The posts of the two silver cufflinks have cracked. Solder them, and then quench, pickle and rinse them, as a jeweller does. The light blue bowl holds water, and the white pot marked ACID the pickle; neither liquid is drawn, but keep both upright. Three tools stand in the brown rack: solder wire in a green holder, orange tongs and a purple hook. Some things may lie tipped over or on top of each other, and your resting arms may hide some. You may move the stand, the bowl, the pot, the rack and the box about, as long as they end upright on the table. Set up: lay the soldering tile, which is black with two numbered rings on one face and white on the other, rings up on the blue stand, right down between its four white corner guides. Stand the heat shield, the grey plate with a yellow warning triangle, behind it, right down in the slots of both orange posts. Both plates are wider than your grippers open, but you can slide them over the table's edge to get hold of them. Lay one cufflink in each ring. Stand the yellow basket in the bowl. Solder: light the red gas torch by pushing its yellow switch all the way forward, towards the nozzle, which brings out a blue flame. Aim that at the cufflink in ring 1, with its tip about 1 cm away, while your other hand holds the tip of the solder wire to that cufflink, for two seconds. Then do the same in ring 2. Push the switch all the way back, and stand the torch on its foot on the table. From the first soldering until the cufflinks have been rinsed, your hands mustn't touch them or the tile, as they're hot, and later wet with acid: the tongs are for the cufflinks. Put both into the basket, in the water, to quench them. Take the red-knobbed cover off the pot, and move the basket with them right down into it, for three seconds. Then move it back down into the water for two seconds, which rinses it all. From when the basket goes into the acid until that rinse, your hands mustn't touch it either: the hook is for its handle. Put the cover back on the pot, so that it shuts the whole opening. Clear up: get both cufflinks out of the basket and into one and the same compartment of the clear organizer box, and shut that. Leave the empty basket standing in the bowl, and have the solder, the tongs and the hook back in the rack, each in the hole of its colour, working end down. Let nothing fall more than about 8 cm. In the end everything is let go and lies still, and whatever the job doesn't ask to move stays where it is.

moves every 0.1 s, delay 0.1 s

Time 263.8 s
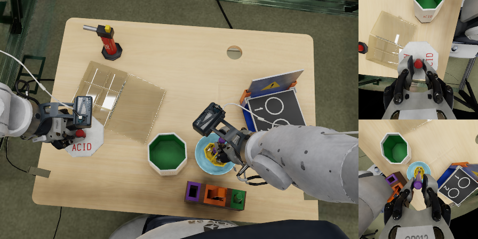C573 R531714307463587532565500576018e577587260 L448717310552585504507500400021e388639238

R500476501e515489482
R499471501e518488479
R497464501
R496461501501498501490
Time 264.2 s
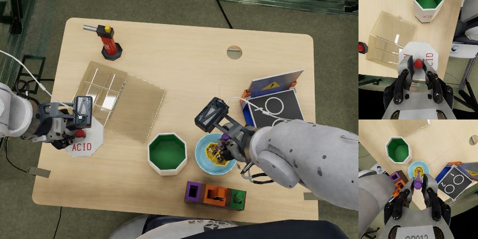C573 R532704307463588531566500575018e582583252 L448717310552585504507500400021e388639238

R487462501502493501490
R478464502502489501490
R471471501501485500490e507500498
R468477501501484500490e506503507
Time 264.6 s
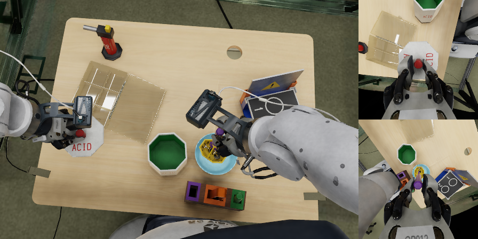C573 R526691306460588527556500583018e585579244 L448717310552585504507500400021e388639238

R476487501501489501490
R476492500500488501490
R470495498500484500490
R478496500500490500490
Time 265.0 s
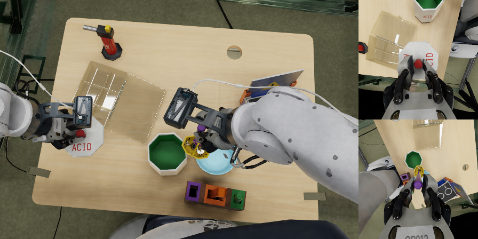C573 R515685306455587519539500592018e585580248 L448717310552585504507500400021e388639238

R481499499500491500490
R478499499500488500490
R477499498500489501490e497509517
R487500500500494501490e501506512
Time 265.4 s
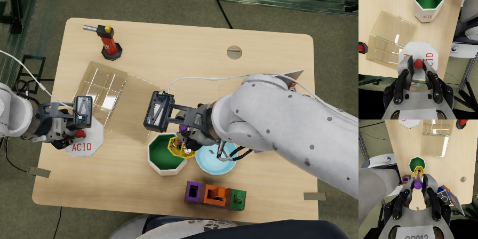C573 R506684305452587512524500597018e582582252 L448717310552585504507500400021e388639238

R489500499500495501490
R488500499500494500490
R488500499500494500490
R491501500500495500490
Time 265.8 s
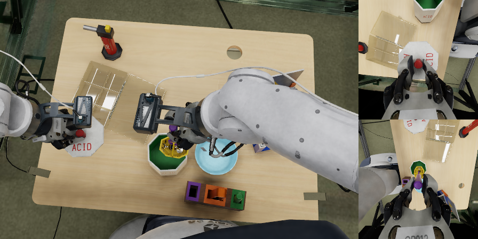C573 R501684305451587508516500599018e581584256 L448717310552585504507500400021e388639238

R492501499500496500490
R492501499500496500490
R493501499500496500490
R493501499500496500490
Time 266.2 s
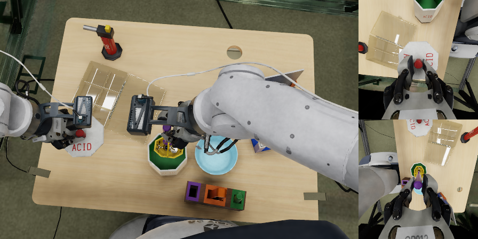C573 R498685305451587505510500600018e579585258 L448717310552585504507500400021e388639238

R494500499
R497500500
Re503502503
Re503502503
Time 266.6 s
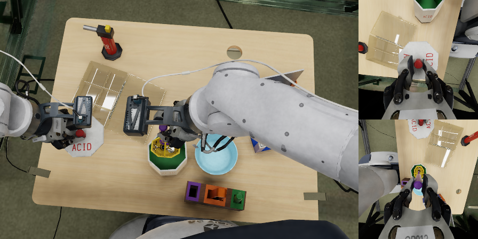C573 R496685305450587504507500600018e578586259 L448717310552585504507500400021e388639238

hold
hold
hold
hold
R500509500
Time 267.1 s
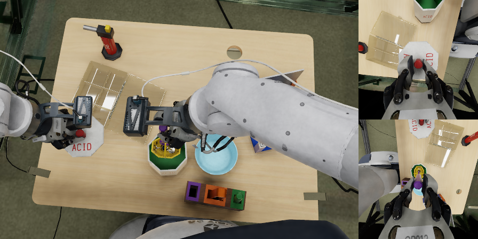C573 R496685305450587503507500600018e579587260 L448717310552585504507500400021e388639238

R500518500
R501528498
R501532498
R501533497
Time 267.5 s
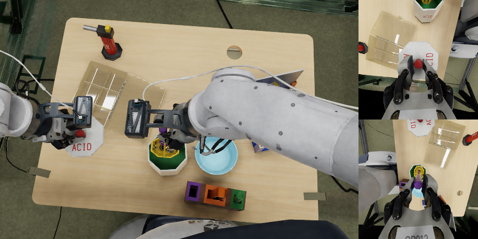C573 R496692306450586504507499600018e577589263 L448717310552585504507500400021e388639238

R501530497e500516518
R502521497e503513514
R500516496
R499515498
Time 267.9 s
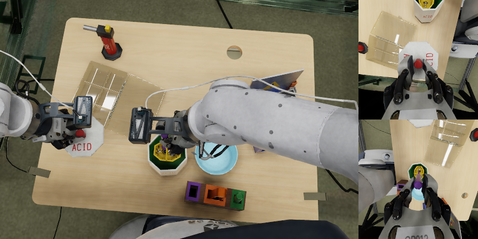C573 R496702305450587504507499600018e577594269 L448717310552585504507500400021e388639238

R501515498
R501513498
R501508499
R500507499
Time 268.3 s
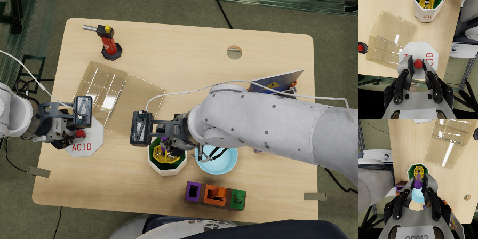C573 R496706305450587504507500600018e576596271 L448717310552585504507500400021e388639238

R500507499
R500508499e502507506
R501508499e503507506
R500507499
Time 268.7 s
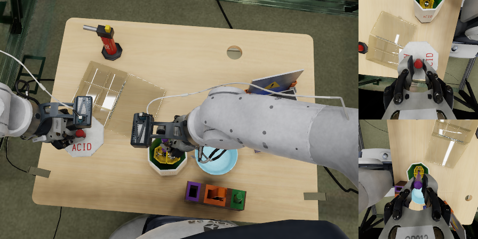C573 R496709305451587504507500600018e576598272 L448717310552585504507500400021e388639238

R499504499
hold
hold
hold
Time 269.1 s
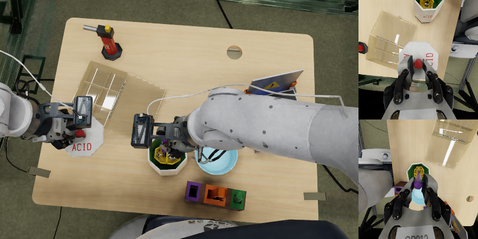C573 R496710305450587504507500600018e576599274 L448717310552585504507500400021e388639238

hold
hold
hold
hold
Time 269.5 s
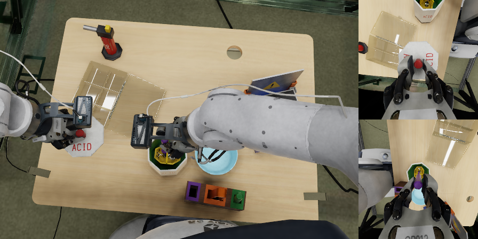C573 R496711305450587503507500600018e576599274 L448717310552585504507500400021e388639238

hold
hold
hold
hold
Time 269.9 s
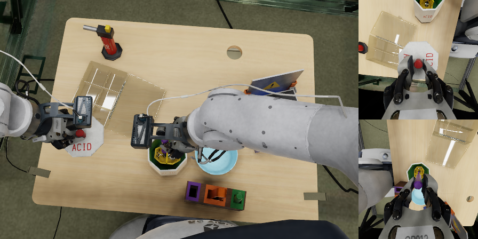C573 R496711305450587503507500600018e576599274 L448717310552585504507500400021e388639238

hold
hold
hold
hold
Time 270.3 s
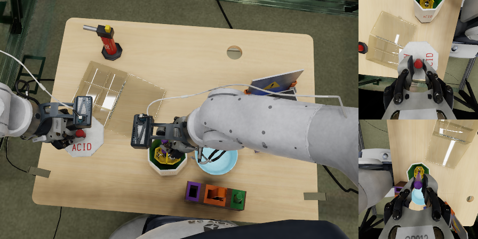C573 R496711305450587503507500600018e576599274 L448717310552585504507500400021e388639238

hold
hold
hold
hold
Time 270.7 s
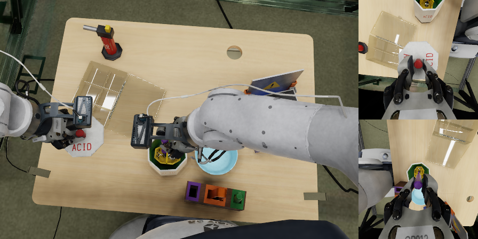C573 R496711305450587503507500600018e576599274 L448717310552585504507500400021e388639238

hold
hold
hold
hold
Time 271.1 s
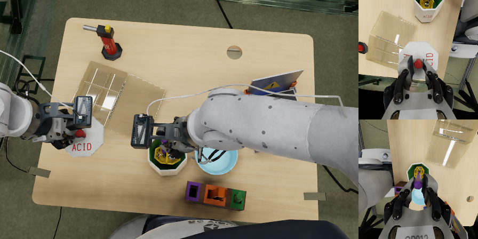C573 R496711305450587503507500600018e576599274 L448717310552585504507500400021e388639238

hold
hold
hold
hold
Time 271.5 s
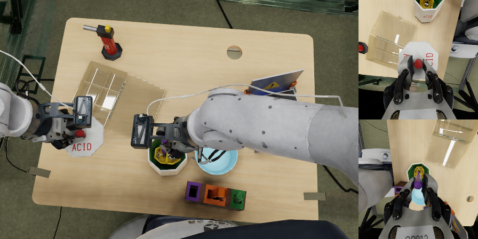C573 R496711305450587503507500600018e576599274 L448717310552585504507500400021e388639238

hold
hold
hold
hold
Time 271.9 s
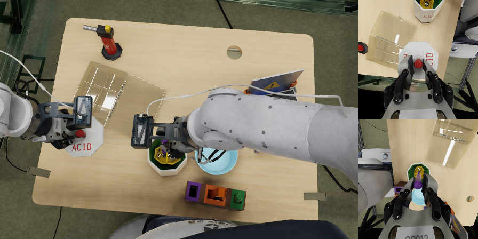C573 R496711305450587503507500600018e576599273 L448717310552585504507500400021e388639238

hold
hold
R500490500
R500480500
R500466501
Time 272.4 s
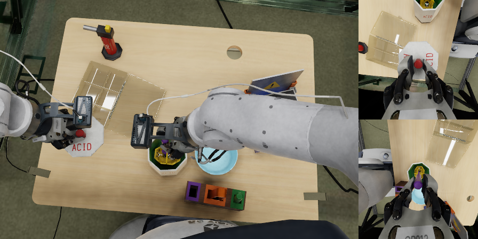C573 R496709304451587503507501600018e576598272 L448717310552585504507500400021e388639238

R500459501
R499456502e518487486
R499457502e519491489
R503459503
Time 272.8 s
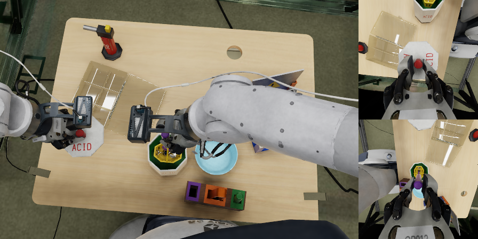C573 R497694304451587503507501600018e582592267 L448717310552585504507500400021e388639238

R509463503
R522480503
R532494503
R528502501e527505498
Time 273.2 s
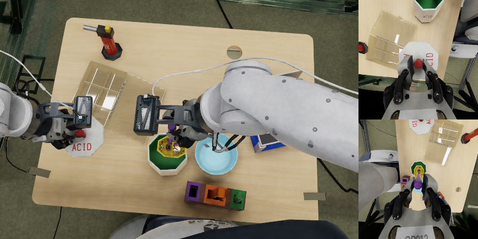C573 R503684305450587503507500600018e590590262 L448717310552585504507500400021e388639238

R526503501e528508500
R530507499
R526506499
R525509500
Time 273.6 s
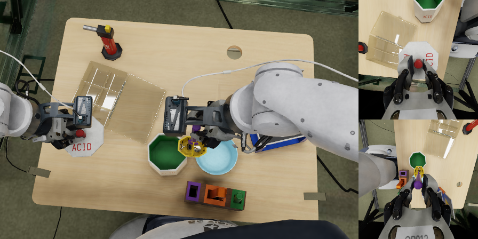C573 R515686305451587503507500600018e601592261 L448717310552585504507500400021e388639238

R529512501
R524510500
R520515499e520514503
R521523500e522518506
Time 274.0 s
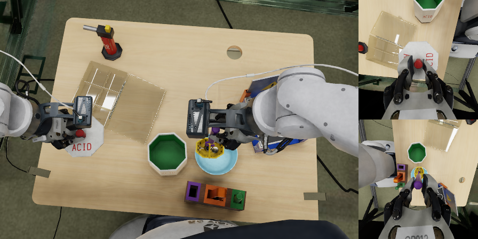C573 R525690306451587504507499600018e608594260 L448717310552585504507500400021e388639238

R515518499
R506519498
R502523500
R503521498
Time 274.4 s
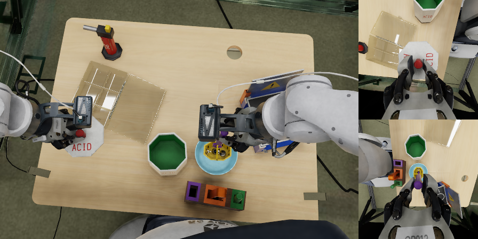C573 R529699306450587504507499600018e612599262 L448717310552585504507500400021e388639238

R501516498
R500515499
R500515499e503512509
R500512499e503511507
